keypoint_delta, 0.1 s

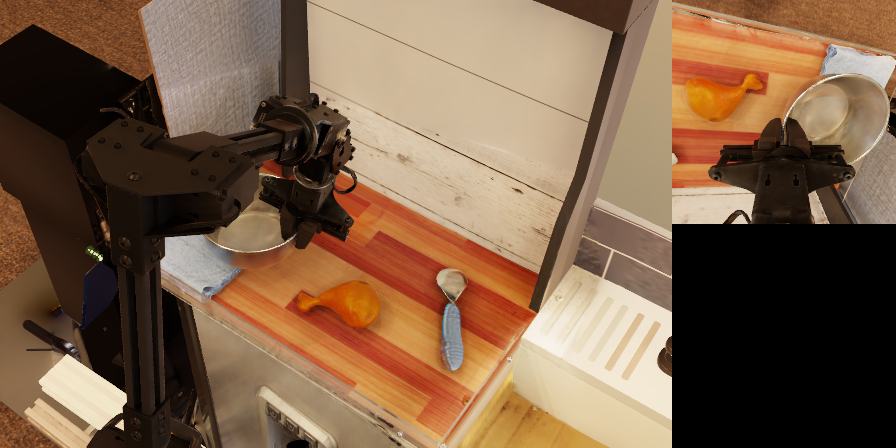R -39 708 608, -17 98 7, -88 -18 43, 4. Camera 775, 0 75 66, 100 0 0

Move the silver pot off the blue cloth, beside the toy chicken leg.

R534506504499499504506501499
